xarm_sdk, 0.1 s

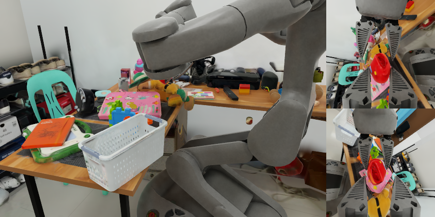R 514 -32 220, 58 52 -62, 76 -7 65, 104. L 511 23 207, 51 -49 -71, -81 2 -59, 73. Camera -112 841 489, 55 -73 -40, -80 -60 -1
right.set_servo_cartesian([513.6, -31.7, 219.5, 133.6, -25.8, 109.3])
right.set_gripper_position(735)
left.set_servo_cartesian([510.5, 22.9, 206.8, -140.1, -22.4, -109.0])
left.set_gripper_position(519)

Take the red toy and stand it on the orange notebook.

right.set_servo_cartesian([492.1, -83.5, 207.3, 144.1, -21.2, 105.7])
right.set_gripper_position(409)
left.set_servo_cartesian([526.6, 55.3, 203.6, -139.1, -26.6, -103.8])
left.set_gripper_position(229)
